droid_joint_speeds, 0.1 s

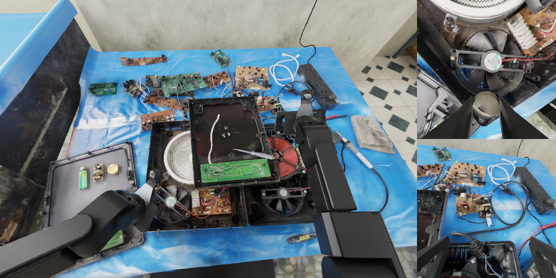R joints -6 9 1 -86 0 -1 34, 609 -271 165, 85 -10 -52, -3 -99 14, 99. L joints 0 -47 -58 118 36 27 -57, 311 182 112, 18 -20 -96, -53 -85 8, 31. Torso joints 33. Base. Camera 218 25 673, 50 -1 -87, 0 -100 0

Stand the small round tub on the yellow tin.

[0.00, 0.00, 0.00, 0.00, 0.00, 0.00, 0.00, 0.01, 0.43, -0.65, 0.11, -0.51, 0.50, -1.50, 0.58, 0.84, 0.000, 0.000, 0.000, 0.00]
